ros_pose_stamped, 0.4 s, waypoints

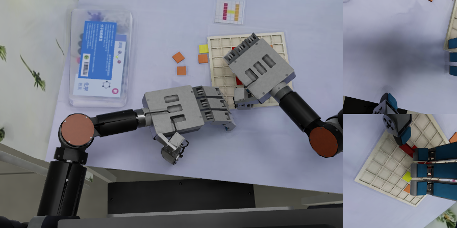R 420 -173 28, 4 -31 -95, -100 2 -4, 11, tips -99 -69 134, -90 -97 126, -59 -104 114, -34 -119 109. L 270 -5 33, -12 15 -98, 70 -69 -19, 141, tips -105 37 147, -155 202 129, -125 219 128, -93 232 128. Camera 85 36 907, 28 -1 -96, -4 -100 0
right_pose: {position: {x: 0.4198, y: -0.1733, z: 0.0283}, orientation: {x: 0.690, y: -0.707, z: 0.124, w: 0.095}}
right_gripper: {position: 0.0113}
right_thumb: {thumb_x: -0.0991, thumb_y: -0.0690, thumb_z: 0.1335}
right_index: {index_x: -0.0896, index_y: -0.0968, index_z: 0.1259}
right_middle: {middle_x: -0.0590, middle_y: -0.1036, middle_z: 0.1135}
right_ring: {ring_x: -0.0337, ring_y: -0.1187, ring_z: 0.1092}
left_pose: {position: {x: 0.2701, y: -0.0054, z: 0.0328}, orientation: {x: -0.919, y: -0.383, z: 0.027, w: 0.091}}
left_gripper: {position: 0.1412}
left_thumb: {thumb_x: -0.1049, thumb_y: 0.0366, thumb_z: 0.1469}
left_index: {index_x: -0.1548, index_y: 0.2016, index_z: 0.1293}
left_middle: {middle_x: -0.1251, middle_y: 0.2188, middle_z: 0.1279}
left_ring: {ring_x: -0.0931, ring_y: 0.2321, ring_z: 0.1281}

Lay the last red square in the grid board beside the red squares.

right_pose: {position: {x: 0.4199, y: -0.1733, z: 0.0201}, orientation: {x: 0.691, y: -0.706, z: 0.124, w: 0.095}}
right_gripper: {position: 0.0107}
right_thumb: {thumb_x: -0.0996, thumb_y: -0.0690, thumb_z: 0.1336}
right_index: {index_x: -0.0901, index_y: -0.0975, index_z: 0.1265}
right_middle: {middle_x: -0.0591, middle_y: -0.1039, middle_z: 0.1138}
right_ring: {ring_x: -0.0338, ring_y: -0.1189, ring_z: 0.1095}
left_pose: {position: {x: 0.2700, y: -0.0054, z: 0.0329}, orientation: {x: -0.919, y: -0.383, z: 0.027, w: 0.091}}
left_gripper: {position: 0.1419}
left_thumb: {thumb_x: -0.1049, thumb_y: 0.0368, thumb_z: 0.1469}
left_middle: {middle_x: -0.1252, middle_y: 0.2189, middle_z: 0.1279}
left_ring: {ring_x: -0.0935, ring_y: 0.2327, ring_z: 0.1278}
